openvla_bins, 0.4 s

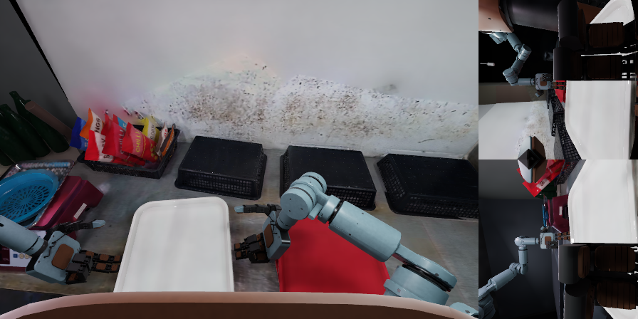R -7 209 680, -97 -21 -10, 23 -94 -24, 142, tips -78 -43 124, -123 -201 95, -100 -216 88, -14 -81 61, 5 -92 52. L -384 241 652, 95 -31 -1, 29 89 35, 141, tips -81 49 120, -115 205 92, -90 218 87, -12 82 60, 8 91 51. Base. Camera 806, 0 -71 -70

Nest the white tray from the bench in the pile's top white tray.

141 110 110 127 127 127 255 128 128 128 128 128 128 128 128 128 128 128 128 128 128 128 115 109 108 128 127 127 252 128 128 128 128 129 127 128 128 128 128 128 128 128 128 128 128 128 128
